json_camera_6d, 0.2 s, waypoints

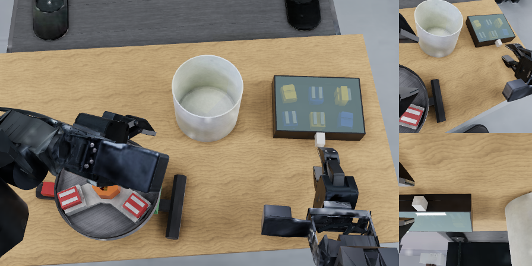R 232 54 872, 2 -60 80, 2 -80 -60, 41. L -87 29 693, 46 10 88, -25 97 2, 59. Camera 895, 0 -39 -92
{"right": {"position": [0.232, 0.054, 0.872], "rotation": [-0.999, -0.032, 0.005, 0.023, -0.798, -0.602], "gripper": 0.041}, "left": {"position": [-0.087, 0.029, 0.693], "rotation": [0.852, 0.234, -0.468, -0.252, 0.967, 0.024], "gripper": 0.059}}

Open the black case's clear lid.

{"right": {"position": [0.232, 0.054, 0.872], "rotation": [-0.999, -0.032, 0.005, 0.022, -0.798, -0.602], "gripper": 0.040}, "left": {"position": [-0.097, 0.029, 0.702], "rotation": [0.806, 0.359, -0.471, -0.406, 0.914, 0.000], "gripper": 0.058}}
